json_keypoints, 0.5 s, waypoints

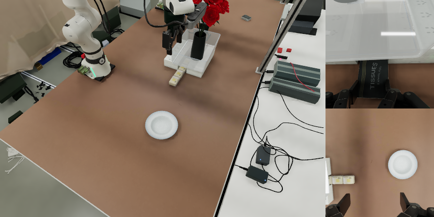R 586 -579 426, 3 -1 -100, 0 -100 1, 88. L 488 73 24, 0 -58 -82, -100 -1 1, 49. Camera 855 -1141 872, -30 50 -81, 87 49 -2
{"right": {"points": [582.5, -578.4, 546.3, 585.7, -524.8, 426.1, 586.3, -633.2, 426.7]}, "left": {"points": [488.5, 141.8, 122.6, 453.6, 72.2, 24.9, 522.5, 73.1, 24.0]}}

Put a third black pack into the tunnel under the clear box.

{"right": {"points": [582.6, -578.4, 546.3, 585.7, -524.9, 426.1, 586.3, -633.2, 426.7]}, "left": {"points": [491.6, 124.7, 121.7, 457.0, 55.3, 23.8, 526.7, 56.3, 23.2]}}
